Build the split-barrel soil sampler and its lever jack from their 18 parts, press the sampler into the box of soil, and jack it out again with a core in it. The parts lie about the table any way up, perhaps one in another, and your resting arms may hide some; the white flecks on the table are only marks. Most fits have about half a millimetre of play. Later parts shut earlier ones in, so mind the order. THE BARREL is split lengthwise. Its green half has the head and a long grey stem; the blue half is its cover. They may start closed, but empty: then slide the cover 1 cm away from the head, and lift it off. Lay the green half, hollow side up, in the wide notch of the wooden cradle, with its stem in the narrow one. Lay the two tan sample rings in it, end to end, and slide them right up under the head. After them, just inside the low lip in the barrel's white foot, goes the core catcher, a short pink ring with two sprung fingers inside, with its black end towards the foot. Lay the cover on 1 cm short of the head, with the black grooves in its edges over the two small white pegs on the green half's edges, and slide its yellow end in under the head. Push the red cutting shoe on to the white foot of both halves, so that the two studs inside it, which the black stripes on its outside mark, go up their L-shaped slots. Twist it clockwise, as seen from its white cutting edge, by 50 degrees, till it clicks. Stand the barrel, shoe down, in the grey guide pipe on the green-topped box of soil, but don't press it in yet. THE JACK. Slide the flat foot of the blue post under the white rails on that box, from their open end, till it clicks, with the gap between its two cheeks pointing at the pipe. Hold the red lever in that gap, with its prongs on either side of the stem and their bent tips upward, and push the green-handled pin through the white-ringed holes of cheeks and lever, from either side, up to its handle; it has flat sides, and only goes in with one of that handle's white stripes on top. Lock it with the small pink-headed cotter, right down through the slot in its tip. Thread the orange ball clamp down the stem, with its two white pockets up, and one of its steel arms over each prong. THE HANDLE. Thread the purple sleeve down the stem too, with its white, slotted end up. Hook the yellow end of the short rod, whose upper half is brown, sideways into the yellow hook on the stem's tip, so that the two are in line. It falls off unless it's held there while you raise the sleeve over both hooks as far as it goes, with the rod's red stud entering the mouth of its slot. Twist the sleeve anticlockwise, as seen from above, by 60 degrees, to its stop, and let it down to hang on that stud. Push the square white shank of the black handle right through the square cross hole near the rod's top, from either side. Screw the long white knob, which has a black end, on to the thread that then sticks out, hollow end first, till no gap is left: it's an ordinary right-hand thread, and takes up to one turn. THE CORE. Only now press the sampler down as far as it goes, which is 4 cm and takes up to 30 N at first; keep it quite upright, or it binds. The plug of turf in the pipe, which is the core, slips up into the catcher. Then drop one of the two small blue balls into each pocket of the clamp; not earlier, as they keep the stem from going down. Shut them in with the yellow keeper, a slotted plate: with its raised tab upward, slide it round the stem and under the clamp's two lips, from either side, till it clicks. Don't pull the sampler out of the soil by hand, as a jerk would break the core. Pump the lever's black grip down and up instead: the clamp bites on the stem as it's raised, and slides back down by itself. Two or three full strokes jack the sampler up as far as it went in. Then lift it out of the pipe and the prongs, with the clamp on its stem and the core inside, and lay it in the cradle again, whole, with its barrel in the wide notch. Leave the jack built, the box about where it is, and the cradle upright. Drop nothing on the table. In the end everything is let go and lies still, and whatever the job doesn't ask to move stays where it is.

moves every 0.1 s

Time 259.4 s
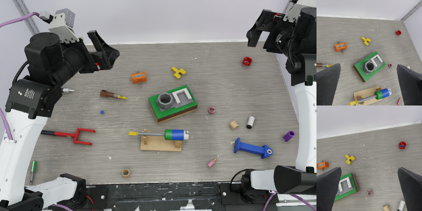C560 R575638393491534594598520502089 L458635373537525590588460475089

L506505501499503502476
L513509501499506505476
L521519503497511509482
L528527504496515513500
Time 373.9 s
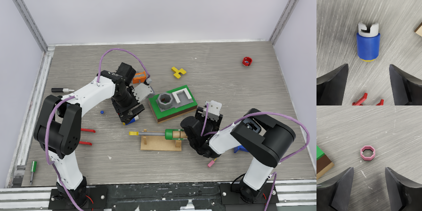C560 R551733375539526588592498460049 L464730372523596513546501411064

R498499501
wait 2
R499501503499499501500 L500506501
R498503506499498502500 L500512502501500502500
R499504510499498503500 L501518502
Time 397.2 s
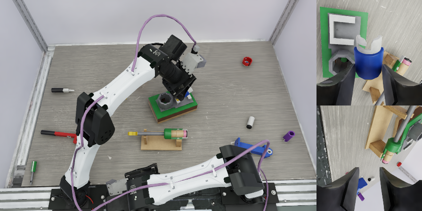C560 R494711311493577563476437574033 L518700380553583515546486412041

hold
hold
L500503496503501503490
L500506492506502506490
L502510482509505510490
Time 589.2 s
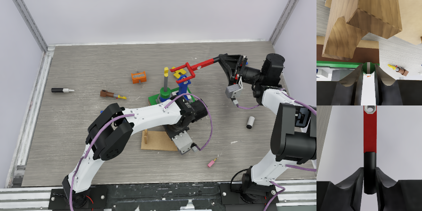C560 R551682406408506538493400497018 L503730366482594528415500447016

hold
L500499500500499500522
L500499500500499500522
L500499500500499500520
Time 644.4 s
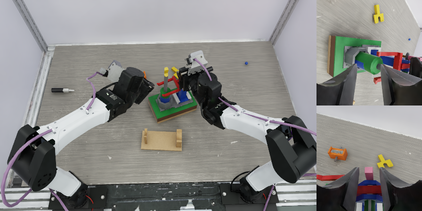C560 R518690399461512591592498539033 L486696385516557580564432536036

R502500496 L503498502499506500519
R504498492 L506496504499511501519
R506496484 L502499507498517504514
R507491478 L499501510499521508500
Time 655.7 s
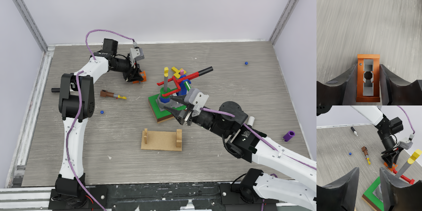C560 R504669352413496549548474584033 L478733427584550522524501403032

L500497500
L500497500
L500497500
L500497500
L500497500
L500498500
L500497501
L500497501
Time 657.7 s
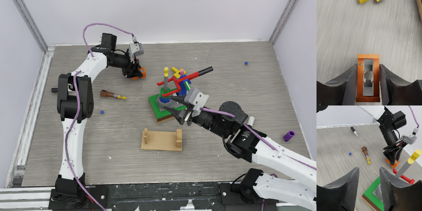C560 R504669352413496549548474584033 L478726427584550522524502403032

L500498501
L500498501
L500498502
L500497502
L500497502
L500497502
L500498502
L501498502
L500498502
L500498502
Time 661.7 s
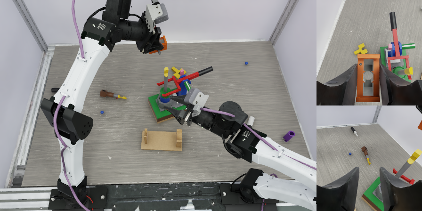C560 R504669352413496549548474584033 L501655402583544536531518407032

L513494471489491502490
L513501472488491503490
L509507481489492503490
L507510486490493502490
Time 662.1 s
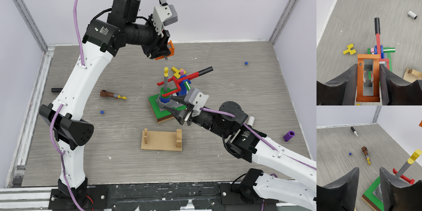C560 R504669352413496549548474584033 L506651392581546535533513407032

L505512490491494501490
L506512490492495501490
L506512492493495501490
L508516497494496501490
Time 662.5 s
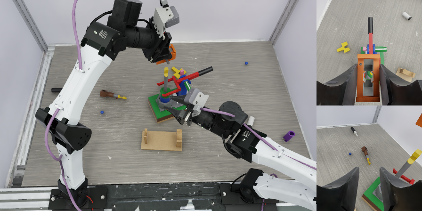C560 R504669352413496549548474584033 L507649386581547535536508407032

L506522502495497501490
L504526508496496502490
L505525511497496501490
L506521513499497500490
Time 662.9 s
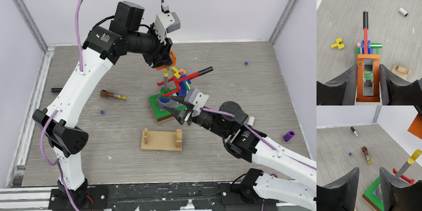C560 R504669352413496549548474584033 L507654384580550534537504407032

L506518512
L506514512
L506511511
L506509511
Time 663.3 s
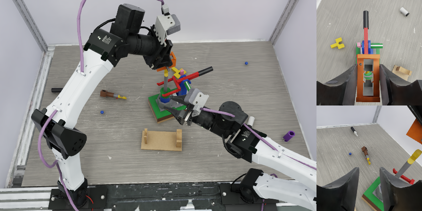C560 R504669352413496549548474584033 L507655384580549534537505407032

L505510510
L505511510
L505512510
L504512509
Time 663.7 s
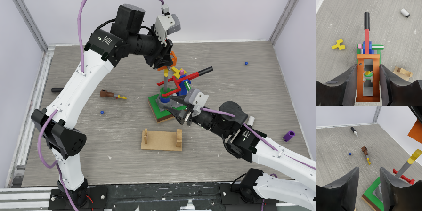C560 R504669352413496549548474584033 L508655385580549535537505407032

L503510508
L503509506
L502506504
L502506503
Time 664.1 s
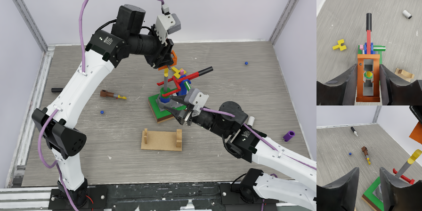C560 R504669352413496549548474584033 L508656386580548536538505408032

L502507502
L502507502
L502507502
L501506501
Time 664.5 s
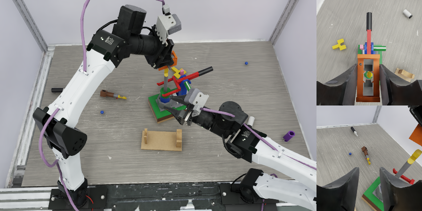C560 R504669352413496549548474584033 L508657387580549536539505408032

L500503500
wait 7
L500498499
L500498499
L500500499
L500502500
L500504500
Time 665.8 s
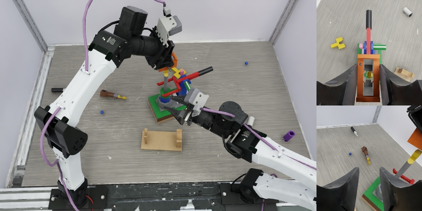C560 R504669352413496549548474584033 L508660387579551535539504408032

L500504500
L501500500501500499490
L500497500
L500493500503500498490
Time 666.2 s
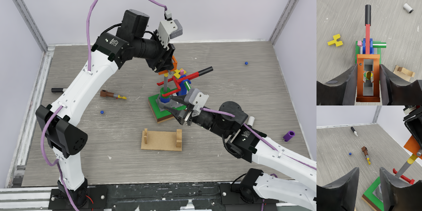C560 R504669352413496549548474584033 L509663387578552534539502408032

L500494499503500497490
L499495498503500498490
L498496496
L498497496
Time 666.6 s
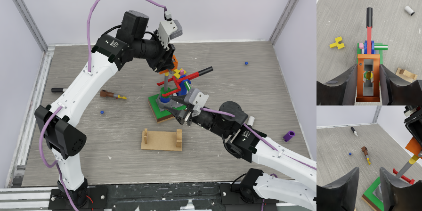C560 R504669352413496549548474584033 L509663388579550535539504408032

L498498497
L498497496
L498493497
L498491497
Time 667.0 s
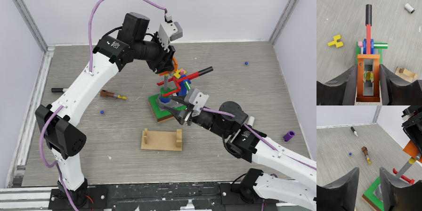C560 R504669352413496549548474584033 L509666388579551534538503408032

L498490497
L498490497
L498489497
L499489498
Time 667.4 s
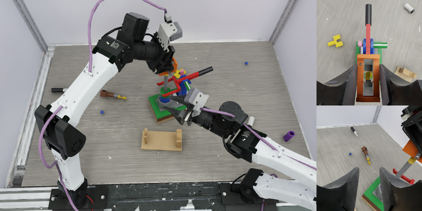C560 R504669352413496549548474584033 L509665387579551535538503408032

L499491499
L500496500
hold
L501502501
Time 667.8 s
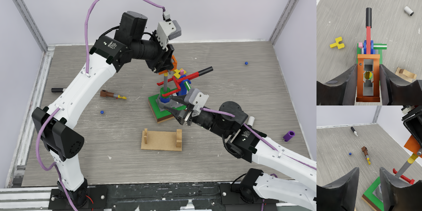C560 R504669352413496549548474584033 L508662387579549536539504408032

L501502501
L501502501
L501502501
L501502501
L500502501
L500502501
L500502501
L500502501
L499503503500495501505
L497503505500491501500
L497503505500489501500
L496502504500488500500
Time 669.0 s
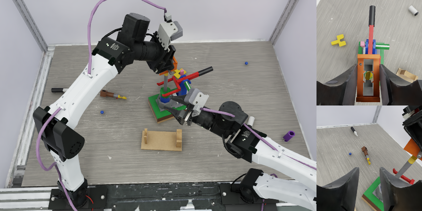C560 R504669352413496549548474584033 L509665388576551540544504410032

L495497502501487499500
L494492502502486498500
L494488501502486497500
L494487502503486497500
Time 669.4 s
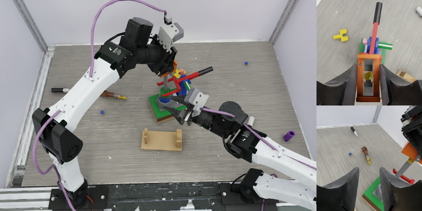C560 R504669352413496549548474584033 L508666388571553546552504415032

L494488502502486497500
L494491502502486497500
L495492502502486497500
L494492502502485497500
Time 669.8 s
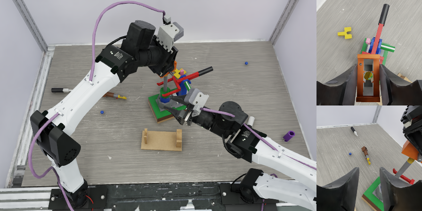C560 R504669352413496549548474584033 L508666388565552555562505422032

L494491502502485497500
L494490502502485497500
L493490502502485497500
L493490502502486497500
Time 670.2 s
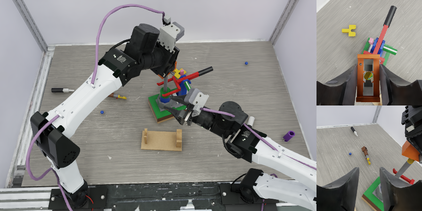C560 R504669352413496549548474584033 L507666388558552563571505430032

L493490502503486497500
L493490501503486497500
L493488501503485496500
L493486502503485496500
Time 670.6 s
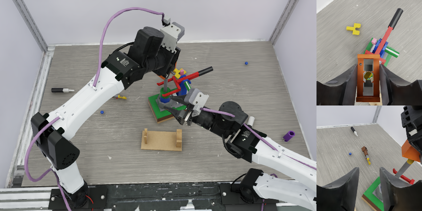C560 R504669352413496549548474584033 L507666388552551568577505437032

L492484502503485495500
L492483502504485495500
L493483502504485495500
L493483502504485496500
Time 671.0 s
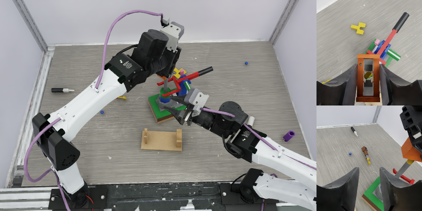C560 R504669352413496549548474584033 L506665388543550575585505447032

L493484502503485496500
L493484502503485496500
L493485501503485496500
L493489501502485497500
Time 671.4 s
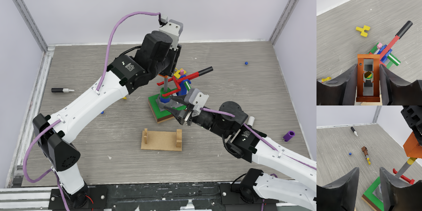C560 R504669352413496549548474584033 L506662388536547581590504458032

L493494501500485498500
L493496501500485498500
L493499502499485499500
L493505504499485501500
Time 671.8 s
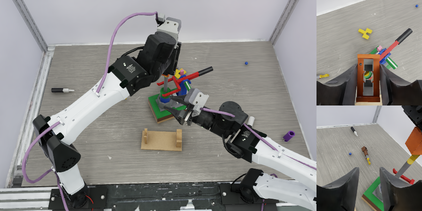C560 R504669352413496549548474584033 L506659387529544585594501467032

L492509505498484502500
L492509505498484502500
L492508504498484502500
L491507503498484502500
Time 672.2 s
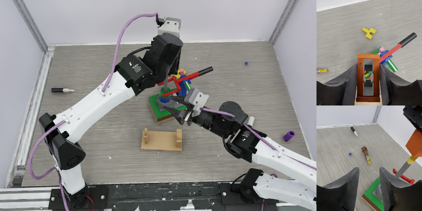C560 R504669352413496549548474584033 L506659388520545587597499478032

L491507503499484502500
L490508502499484503500
L490509502499484503500
L490509502498484503500
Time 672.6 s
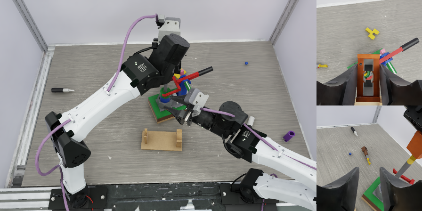C560 R504669352413496549548474584033 L506659388513544589599498487032

L489509502498484503500
L488508502498483504500
L488510501498483504500
L487510501498483505500
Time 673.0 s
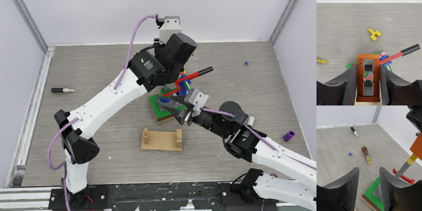C560 R504669352413496549548474584033 L506659388503545589600495499032

L486512500498484505500
L485512499498484506500
L486516498497484507500
L487518498496486508500
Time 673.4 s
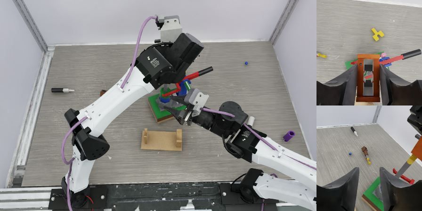C560 R504669352413496549548474584033 L506659388494546589599493510032

L487520498496488508500
L484519497496488509500
L483514497497486509500
L483510498498485508500
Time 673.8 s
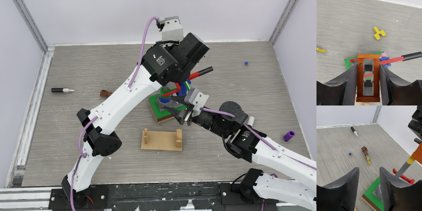C560 R504669352413496549548474584033 L507660388489547587598490518032

L482515497499488509500
L479520495497491513500
L480513496498493512500
L483507498500494510500
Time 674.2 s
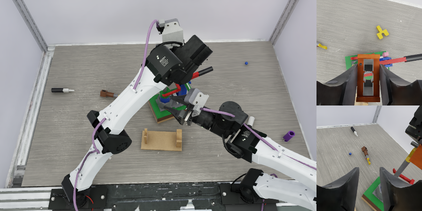C560 R504669352413496549548474584033 L506663387484549586597492523032

L485506499500495509500
L485506499500495509500
L486506500500496509500
L487506500500497509500
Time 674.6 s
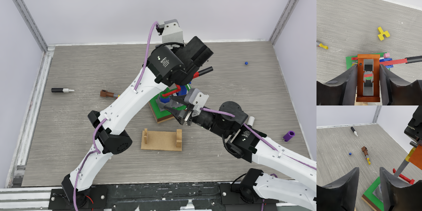C560 R504669352413496549548474584033 L506663387482548586597492525032

L488506500499498509500
L489505499498499507500
L491504499498499506500
L491502499498499505500
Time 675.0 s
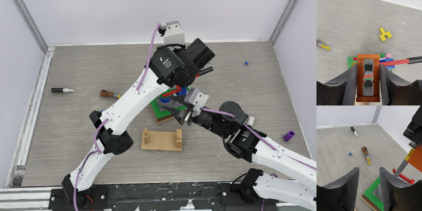C560 R504669352413496549548474584033 L506663387480547586597495525032

L491502499498500505500
L492502499498500505500
L492502499498500505500
L492502499498500504500
L492502499498500504500
L493502499498500504500
L493502499498500504500
L493502499498500504500
L493502499498500504500
L493502499498500504500
L493502499498500504500
L493502499498500504500
L493502499498500504500
L497501497495506504490
L496502497497507503490
L501500495493512503490
L500500496494510502490
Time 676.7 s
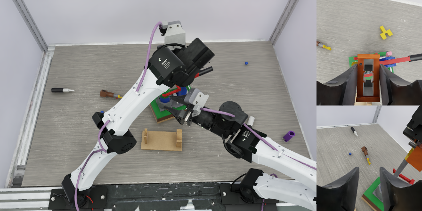C560 R504669352413496549548474584033 L506663387482547586597497522032

L499501496494508501490
L499501496495506501490
L499500496496504500490
L499500496497504500490
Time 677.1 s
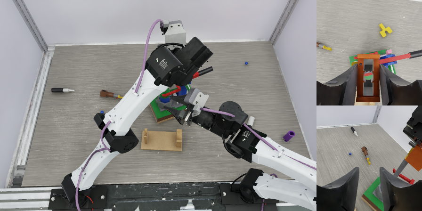C560 R504669352413496549548474584033 L506664386485549586598499518032

L499500497497503499490
L498500497497502499490
L498500498
L498501498
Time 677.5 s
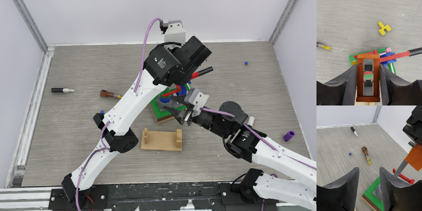C560 R504669352413496549548474584033 L506664386487551585599499516032

L498500498
L498499498
L498499498
L498498499
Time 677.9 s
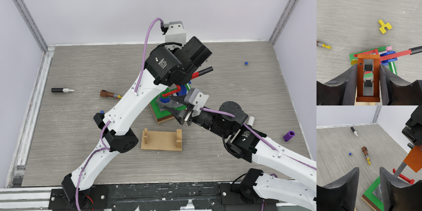C560 R504669352413496549548474584033 L506665386487552584599500515032

L497496499
L498496499
L497495499
L498495499
